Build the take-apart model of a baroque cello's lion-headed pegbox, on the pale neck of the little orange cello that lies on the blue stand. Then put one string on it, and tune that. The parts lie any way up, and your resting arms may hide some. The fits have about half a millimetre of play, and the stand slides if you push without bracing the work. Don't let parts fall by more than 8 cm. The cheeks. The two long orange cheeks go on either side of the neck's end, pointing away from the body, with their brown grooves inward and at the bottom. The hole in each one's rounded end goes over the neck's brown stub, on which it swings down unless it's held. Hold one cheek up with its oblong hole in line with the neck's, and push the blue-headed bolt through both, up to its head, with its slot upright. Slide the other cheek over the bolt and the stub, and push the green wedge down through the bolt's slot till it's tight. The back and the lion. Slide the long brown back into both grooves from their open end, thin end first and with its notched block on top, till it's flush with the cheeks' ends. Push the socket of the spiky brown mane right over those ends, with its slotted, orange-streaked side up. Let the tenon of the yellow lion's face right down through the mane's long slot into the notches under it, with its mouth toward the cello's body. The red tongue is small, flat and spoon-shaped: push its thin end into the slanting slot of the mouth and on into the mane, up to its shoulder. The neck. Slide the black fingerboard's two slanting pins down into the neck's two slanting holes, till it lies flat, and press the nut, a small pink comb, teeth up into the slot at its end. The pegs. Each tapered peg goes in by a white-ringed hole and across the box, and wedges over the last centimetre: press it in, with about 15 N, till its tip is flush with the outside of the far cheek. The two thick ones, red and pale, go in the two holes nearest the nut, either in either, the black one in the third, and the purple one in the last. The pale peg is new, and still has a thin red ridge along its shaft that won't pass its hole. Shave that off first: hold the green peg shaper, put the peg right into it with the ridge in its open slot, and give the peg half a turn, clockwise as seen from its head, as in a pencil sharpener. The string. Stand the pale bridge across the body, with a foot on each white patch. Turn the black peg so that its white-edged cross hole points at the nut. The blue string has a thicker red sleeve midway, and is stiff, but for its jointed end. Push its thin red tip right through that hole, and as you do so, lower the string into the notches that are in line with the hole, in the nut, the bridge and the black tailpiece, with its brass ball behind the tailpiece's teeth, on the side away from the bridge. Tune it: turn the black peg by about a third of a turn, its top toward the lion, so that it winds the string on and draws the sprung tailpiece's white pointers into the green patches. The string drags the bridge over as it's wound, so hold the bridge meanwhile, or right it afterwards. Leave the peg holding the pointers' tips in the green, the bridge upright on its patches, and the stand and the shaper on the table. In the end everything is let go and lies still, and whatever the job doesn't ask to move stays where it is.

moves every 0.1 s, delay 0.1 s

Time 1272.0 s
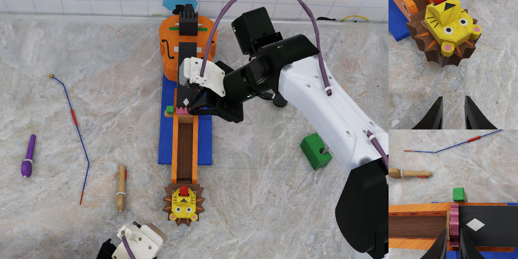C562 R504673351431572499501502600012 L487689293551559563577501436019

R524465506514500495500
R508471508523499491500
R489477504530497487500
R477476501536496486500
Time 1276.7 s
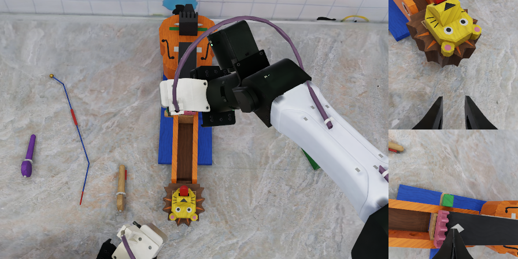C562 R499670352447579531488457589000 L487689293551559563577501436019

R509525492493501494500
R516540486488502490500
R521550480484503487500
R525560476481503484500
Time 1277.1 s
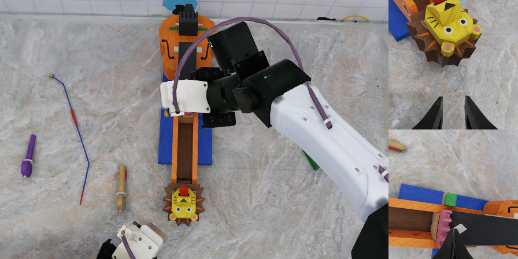C562 R500672351448580529488459590000 L487689293551559563577501436019

R527565474480503482500
R528567475480503482500
R523560481483503484500
R519551486487503487500
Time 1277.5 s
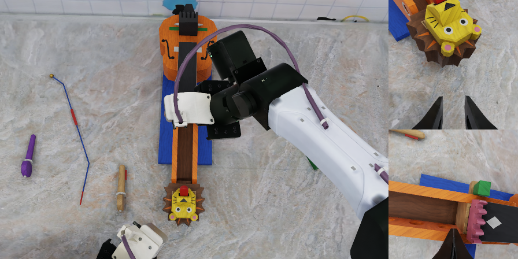C562 R503677346453586522486468594000 L487689293551559563577501436019

R517548488488502488500
R517547489488502488500
R507529501496502495500
R496510513504501501500
R492495517507501504500
R488480521512500508500
R492484517509501506500
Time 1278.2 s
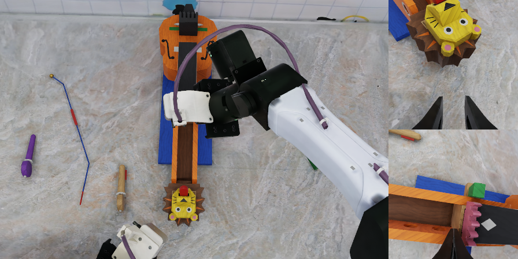C562 R502676349451583526487463592000 L487689293551559563577501436019

R495488512506501504500
R496491510505501503500
R497491510505501503500
R497492510505501502500
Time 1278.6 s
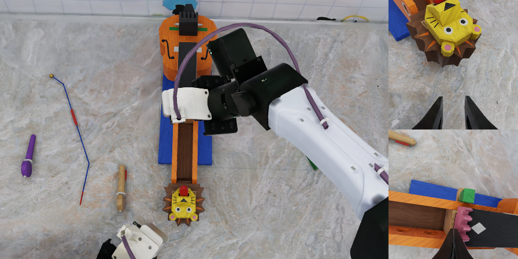C562 R501675349449582527487462592000 L487689293551559563577501436019

R498492510505501502500
R497493509505501502500
R497493509505501502500
R497493508505501502500
R502493497501500499500
R506493486496500497500
R511494482492500490500
R517499478487501483500
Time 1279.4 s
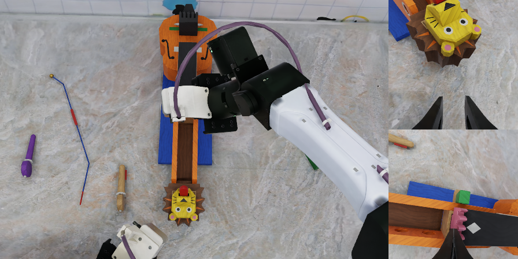C562 R500670351448580530488458590000 L487689293551559563577501436019

R509506487486501479500
R499522497483501476500
R501545494481500477500
R513561483478501478500
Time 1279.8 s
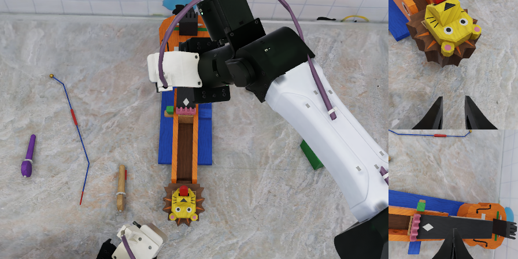C562 R493655358451579536487452587000 L487689293551559563577501436019

R525563471477501479500
R522550474480501483500
R518546478482500485500
R517544479483500486500
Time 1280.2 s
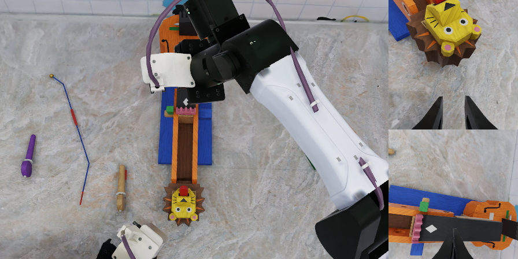C562 R496659356456584532485458589000 L487689293551559563577501436019

R515540481485500487500
R513531482488500490500
R511519484491500493500
R508513486493500495500
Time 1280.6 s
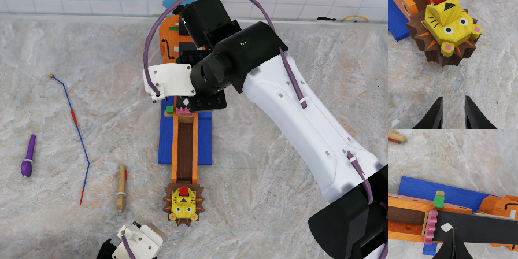C562 R498667354463590524482468593000 L487689293551559563577501436019

R506509488494500496500
R504506492496500498500
R502503495
R501502498
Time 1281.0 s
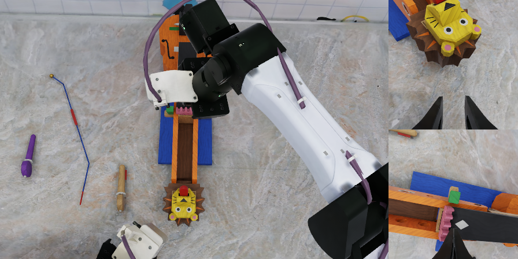C562 R499670351466592520481472594000 L487689293551559563577501436019

hold
R499497501
R499496501
R499496501
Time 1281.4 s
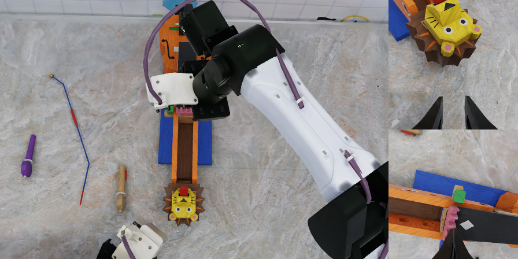C562 R500670351466592519481473594000 L487689293551559563577501436019

R499496501
R499496501
R499496501
R499496501
R499497501
R499497501
R499497501
R499500504
R500504508502501502500
R500505507
R499507505
R499502503
R499500503502500501500
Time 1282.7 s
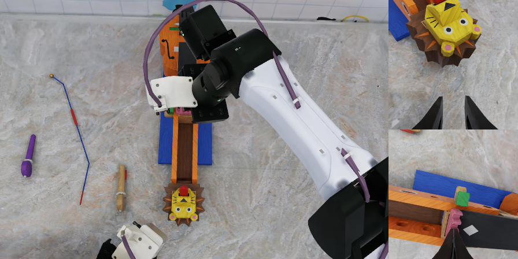C562 R499673351466592519481473594000 L487689293551559563577501436019

R500500503
R501499502
R501499502
R501499502
R501499502
R501499502
R501499502
R501499502
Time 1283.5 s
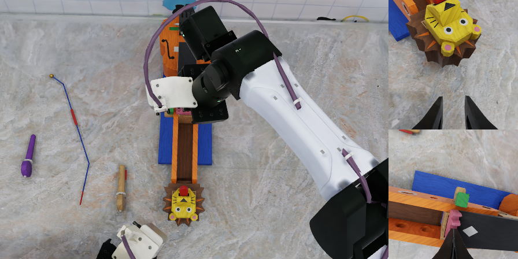C562 R499673351466592519481473594000 L487689293551559563577501436019

R501499502
R501499502
R500499502
R500499502
R500499502
R500499502
R500499502
R500499502
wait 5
R502503500499501499500
R504506498498501498500
R505511496496501497500
R508515494495501495500
R510522491492501493500
R513529488490501491500
R515534485488501490500
R516538484487501488500
R517540483486501488500
R517542483486501488500
R517542483486501488500
R517542483486501488500
R517542483486501488500
R517542483486501488500
R516541483486501488500
R516541483486501488500
R516541483486501488500
R516540484486501488500
R516540483486501488500
R516541483486501488500
R510529490491501493500
R504517497495500497500
R503509497497500498500
R502501497498500500500
R502488497498501500500
R502474498498502500500
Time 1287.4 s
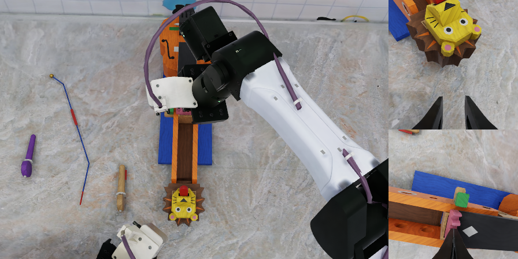C562 R499673351466592520481473594000 L487689293551559563577501436019

R509467504500510505540
R518469506501517509540
R541488500497528512537
R555488499499536516512
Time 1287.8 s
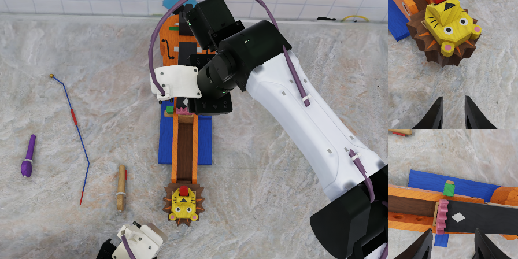C562 R505671352467592521493476597044 L487689293551559563577501436019

R561488499502540518506
R559489503505541519500
R557500503505541519500
R558511503503540518500
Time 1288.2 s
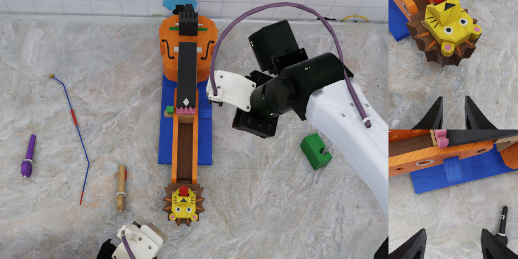C562 R529675347469590530535481592050 L487689293551559563577501436019

R558516503502540517500
R558516504503539517500
R556515503504537516500
R555514502504536515500
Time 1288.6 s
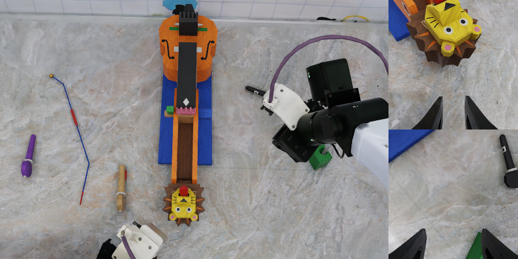C562 R555690343476590537575492566050 L487689293551559563577501436019

R546509502504531513500
R539506502504526511500
R526500502505518509500
R518496502505513507500
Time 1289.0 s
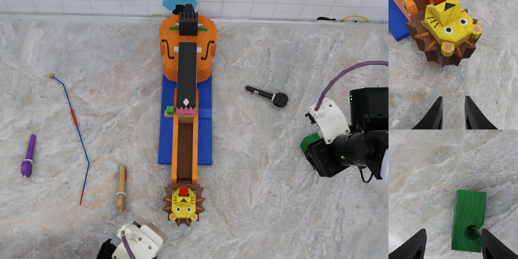C562 R570697340482590540590499543050 L487689293551559563577501436019

R506491504506507506500
R499487506506503505500
R495485507506501505500
R494485506506500504500
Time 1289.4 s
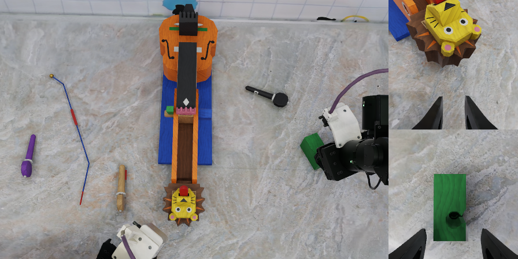C562 R572698340483590541592499539050 L487689293551559563577501436019

R494485506506500504500
R494485506506500504500
R494487505505500504500
R496493503503500503500
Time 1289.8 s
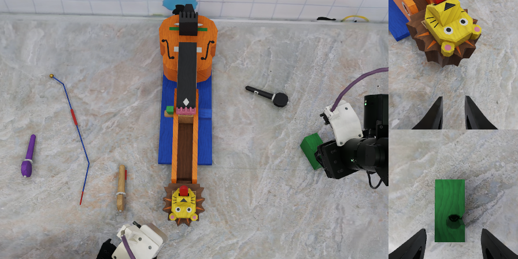C562 R571695341481587545592499539050 L487689293551559563577501436019

R497498501
hold
hold
hold
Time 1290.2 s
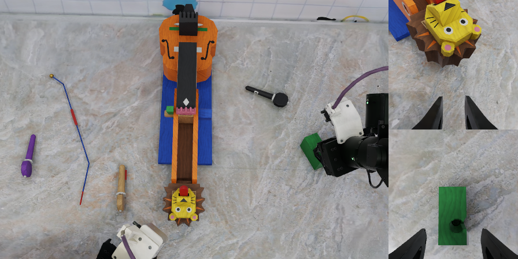C562 R570694342480586546592501539050 L487689293551559563577501436019

hold
R497507508502500500500
R493514518505500500500
R491522520504500500500
R491531518
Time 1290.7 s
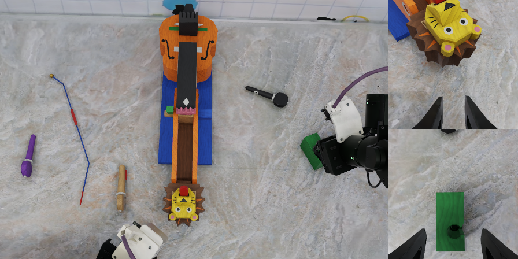C562 R570697346480584550593500538050 L487689293551559563577501436019

R492530512498499499500
R494525509
R496519508
R495518506498499499500
